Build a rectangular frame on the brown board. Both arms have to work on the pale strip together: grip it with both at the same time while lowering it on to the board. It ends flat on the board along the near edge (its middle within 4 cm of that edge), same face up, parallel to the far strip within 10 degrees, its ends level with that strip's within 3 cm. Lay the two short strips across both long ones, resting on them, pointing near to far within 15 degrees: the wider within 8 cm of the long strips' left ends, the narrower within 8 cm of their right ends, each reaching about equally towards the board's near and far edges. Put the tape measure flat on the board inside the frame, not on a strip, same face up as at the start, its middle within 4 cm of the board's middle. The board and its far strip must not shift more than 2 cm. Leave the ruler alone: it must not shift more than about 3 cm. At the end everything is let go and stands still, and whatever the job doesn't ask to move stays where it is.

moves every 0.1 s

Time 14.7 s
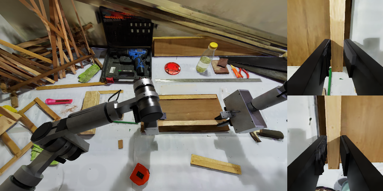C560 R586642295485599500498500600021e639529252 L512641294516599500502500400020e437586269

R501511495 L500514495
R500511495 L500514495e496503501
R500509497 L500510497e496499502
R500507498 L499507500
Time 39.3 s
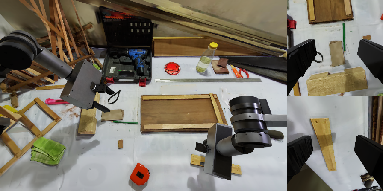C560 R561637261514599500530496595071e611525258 L465616309545589495490500401072e379572273

R491500482494488498500e488503503
R494500489497493499500e493502502
R498500496e497501500
hold
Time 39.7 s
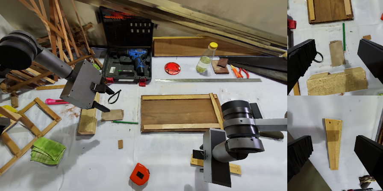C560 R558637256515599497521500598071e608526259 L465616309545589495490500401072e379572273

hold
hold
hold
R500506500499500500485
R500512500500500500485
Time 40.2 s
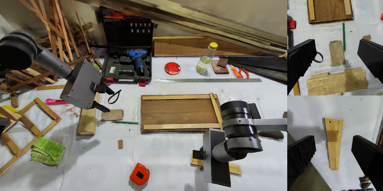C560 R558638256515599497521500598060e607527259 L465616309545589495490500401072e379572273

R501515499500500500495
R502514499
R502514499
R502514499
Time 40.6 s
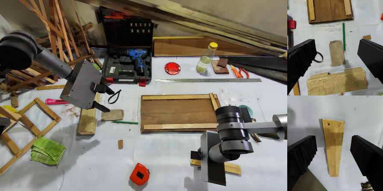C560 R559644256515599497521500598057e606529261 L465616309545589495490500401072e379572273

R501515500
R501510500
R501509499
R500512499
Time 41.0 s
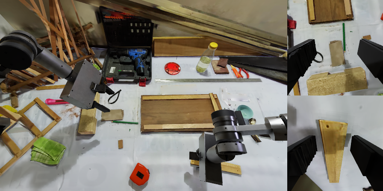C560 R559649256515599496520500598057e604532262 L465616309545589495490500401072e379572273

R501509500
R501504500
hold
R500501500500500500475
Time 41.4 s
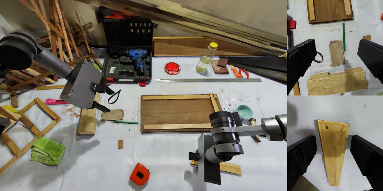C560 R559651256515599496520500598049e604533263 L465616309545589495490500401072e379572273

R500501500500501500475
R500500500500501500492
R500500500500500500494
R500500500500500500494
R500500500500500500494
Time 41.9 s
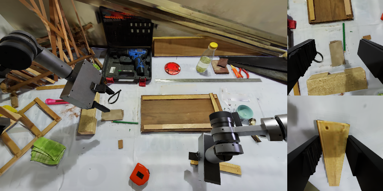C560 R559651256515599496521500598038e604533263 L465616309545589495490500401072e379572273

R500494500500500500462
R500488500
R500486500
R499486500
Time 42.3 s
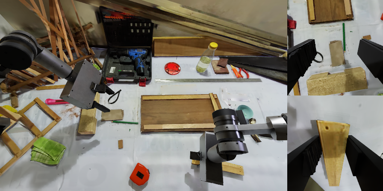C560 R559647256515599496522501598038e605531262 L465616309545589495490500401072e379572273

R499486500
R499486500
R500487501
R500486500
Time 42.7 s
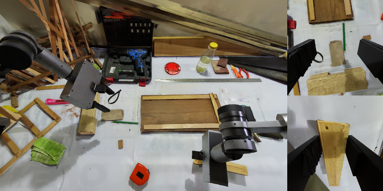C560 R560641256515599496522501598038e607528260 L465616309545589495490500401072e379572273

R499486500
R499486501
R500492500
hold
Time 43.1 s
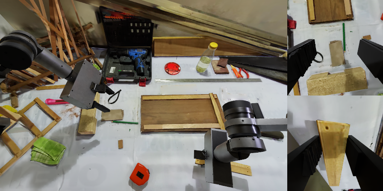C560 R559637256515599496521501598038e609526259 L465616309545589495490500401072e379573273

hold
hold
R499500501e499500500
R497500503500497500490e498501501
R494500506500494501490e496502501
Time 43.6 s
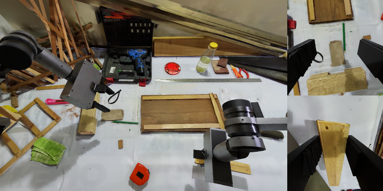C560 R559636257515599497518501598038e608526259 L465616309545589495490500401072e379573273

R490500508500492501490e495502502
R487500510501490501490e493504503
R484500513501487502490e492504503
R483499515500485502490e490505503
